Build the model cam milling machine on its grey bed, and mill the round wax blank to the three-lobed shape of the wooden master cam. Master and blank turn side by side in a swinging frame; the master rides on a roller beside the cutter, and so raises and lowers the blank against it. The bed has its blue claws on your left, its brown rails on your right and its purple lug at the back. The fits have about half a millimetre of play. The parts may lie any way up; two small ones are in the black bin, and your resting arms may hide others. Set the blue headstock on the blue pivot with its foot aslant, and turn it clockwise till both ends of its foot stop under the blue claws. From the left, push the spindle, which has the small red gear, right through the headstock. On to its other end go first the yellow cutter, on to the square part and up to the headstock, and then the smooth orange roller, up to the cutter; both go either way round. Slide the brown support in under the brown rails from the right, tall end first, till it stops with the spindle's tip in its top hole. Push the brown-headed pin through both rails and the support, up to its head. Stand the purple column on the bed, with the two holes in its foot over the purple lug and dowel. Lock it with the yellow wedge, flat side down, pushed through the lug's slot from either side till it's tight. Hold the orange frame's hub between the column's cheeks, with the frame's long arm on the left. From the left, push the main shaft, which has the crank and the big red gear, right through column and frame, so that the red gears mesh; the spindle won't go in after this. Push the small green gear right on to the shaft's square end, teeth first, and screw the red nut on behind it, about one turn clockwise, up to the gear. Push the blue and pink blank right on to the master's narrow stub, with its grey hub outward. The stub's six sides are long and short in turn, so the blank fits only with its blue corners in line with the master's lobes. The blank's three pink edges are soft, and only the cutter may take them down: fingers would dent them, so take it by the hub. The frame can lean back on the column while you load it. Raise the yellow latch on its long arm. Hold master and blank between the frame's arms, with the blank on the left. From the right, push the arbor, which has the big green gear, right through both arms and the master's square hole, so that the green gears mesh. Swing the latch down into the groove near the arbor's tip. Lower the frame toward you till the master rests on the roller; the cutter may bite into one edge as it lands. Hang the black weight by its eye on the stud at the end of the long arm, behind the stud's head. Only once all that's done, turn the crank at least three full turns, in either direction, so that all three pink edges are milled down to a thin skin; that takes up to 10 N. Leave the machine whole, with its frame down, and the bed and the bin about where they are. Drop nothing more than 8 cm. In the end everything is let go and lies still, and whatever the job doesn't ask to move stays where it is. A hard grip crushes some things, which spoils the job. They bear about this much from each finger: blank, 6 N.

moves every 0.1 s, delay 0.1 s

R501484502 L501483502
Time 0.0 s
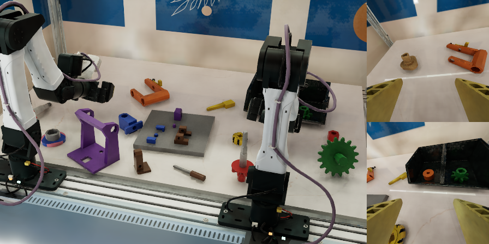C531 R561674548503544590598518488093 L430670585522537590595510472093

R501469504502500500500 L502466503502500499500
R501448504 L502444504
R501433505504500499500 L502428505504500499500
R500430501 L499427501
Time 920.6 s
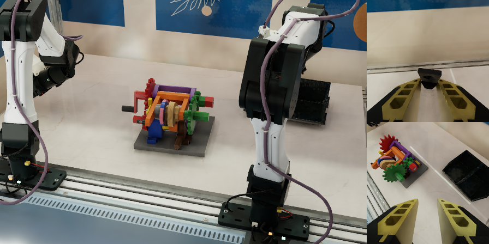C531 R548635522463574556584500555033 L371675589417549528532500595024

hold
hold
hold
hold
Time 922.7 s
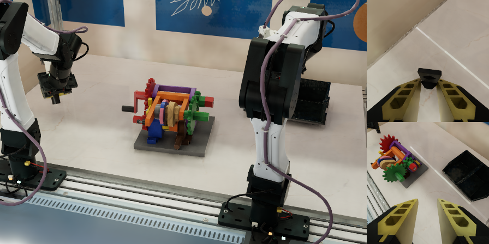C531 R548635522463574556584500555033 L400674576467579551587505548024

L537510476493530493490
L536509475494530493490
L537509475495530493490
L537509474495530493490
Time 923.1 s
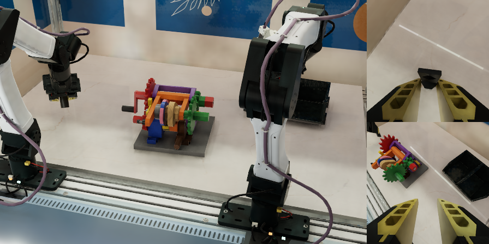C531 R548635522463574556584500555033 L410674569488583554598501521024

L536509473496531492490
L535508472497531492490
L535507471498531492490
L536506471499531493490
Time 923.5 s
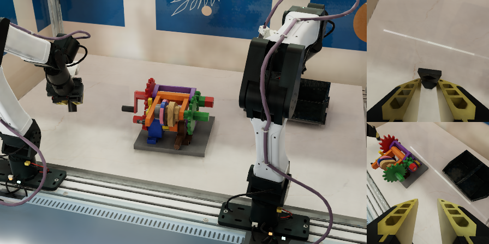C531 R548635522463574556584500555033 L418673562506584554600495496024

L536506470499531493490
L535506469500531492490
L534506469500531492490
L535504471502531491490
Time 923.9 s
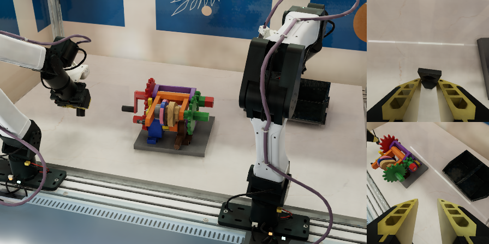C531 R548635522463574556584500555033 L425673554524582551595491471024

L537502474504532491490
L540501477505532490490
L541500480507532489490
L542503482507531489490
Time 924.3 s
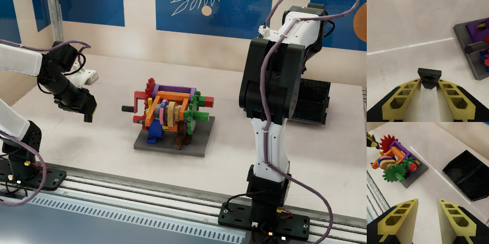C531 R548635522463574556584500555033 L432673547539580545586487450024

L543504482507531489490
L543502481508531488490
L542501481508531488490
L540500479508530487490
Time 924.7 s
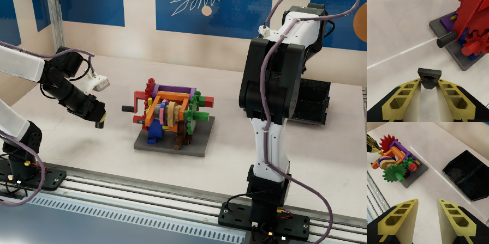C531 R548635522463574556584500555033 L442675541555576535567485427024

L539499477508531486490
L537498474509531486490
L535497472509531486490
L534496470509530485490
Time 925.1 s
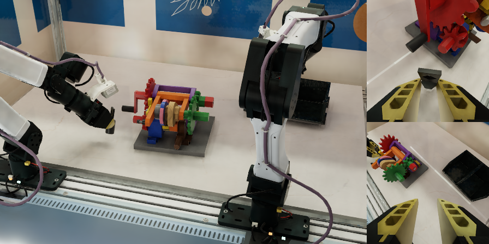C531 R548635522463574556584500555033 L449676535567570525549485414024

L532495469509530485490
L530495467509530484490
L528493468509529484490
L522494474507523486490
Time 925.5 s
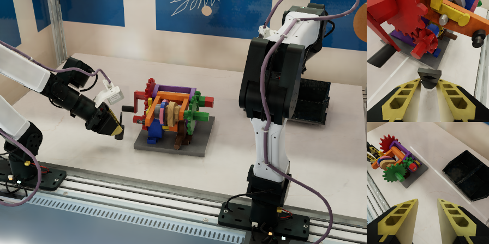C531 R548635522463574556584500555033 L456675527577563512525488404024

L519492476507521487490
L517491478507520487490
L516492477506519488490
L512495481504515490490
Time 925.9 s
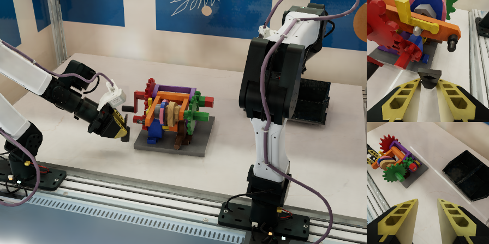C531 R548635522463574556584500555033 L461673522583556503508494401024

L512495484503512492490
L512495488503510493490
L513495489502509493490
L514493491503508493490
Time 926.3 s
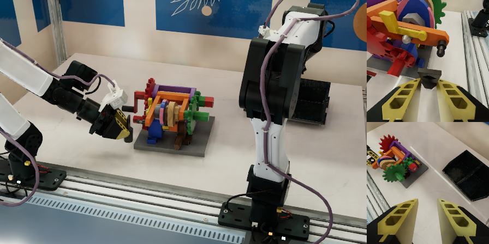C531 R548635522463574556584500555033 L463673520584554500503496400024

L515492493503507493490
L513492494503506493490
L511493497502505494490
L509493498502504494490
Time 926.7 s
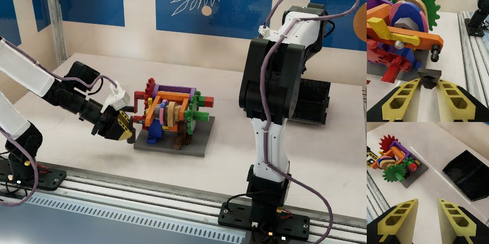C531 R548635522463574556584500555033 L464672519585552498499498400024

L508494498501504495490
L508494498501504494490
L508494498501504494490
L508493497501504495490
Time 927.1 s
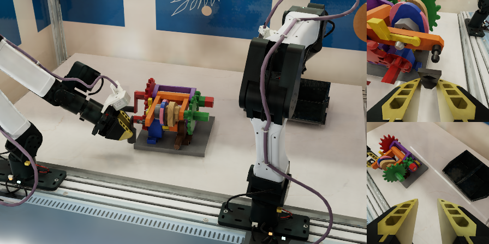C531 R548635522463574556584500555033 L465673519585552498499498400024

L506493496501503495490
L504494496501503496490
L502497498
hold
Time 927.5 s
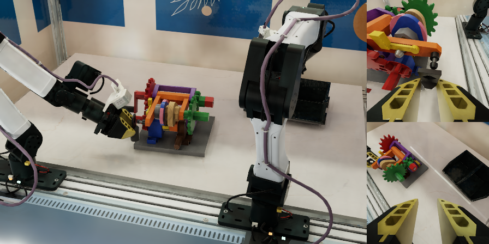C531 R548635522463574556584500555033 L467670519587548497496500400024

L499502499
L498504499
L498504499
L498503499
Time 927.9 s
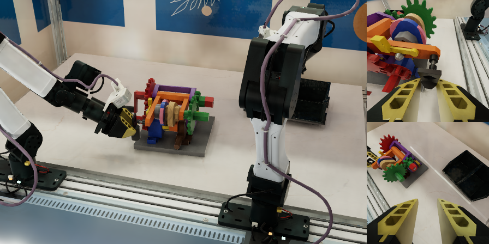C531 R548635522463574556584500555033 L467670518588547496495500400024

L498503499
L498503499
L498503499
L498503500
L499502500
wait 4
L502500499
L504500498499499500490
L504500498
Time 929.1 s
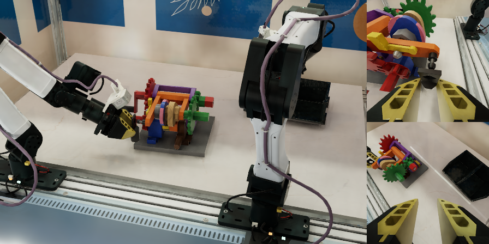C531 R548635522463574556584500555033 L467671518588548495495499400024

L503500501
L503499503
L503499504
L503499504
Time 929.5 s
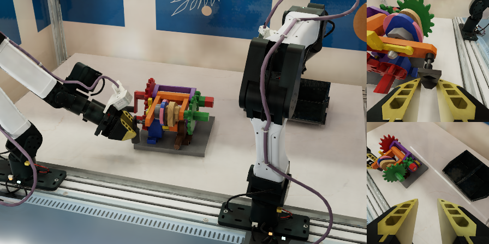C531 R548635522463574556584500555033 L467671517588548494495497400024

L503499504
L502498503
L502498502
L501499501
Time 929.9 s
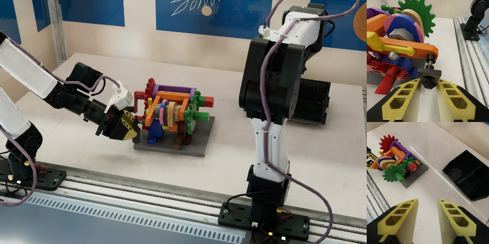C531 R548635522463574556584500555033 L468671517588548496496498400024

hold
hold
hold
hold
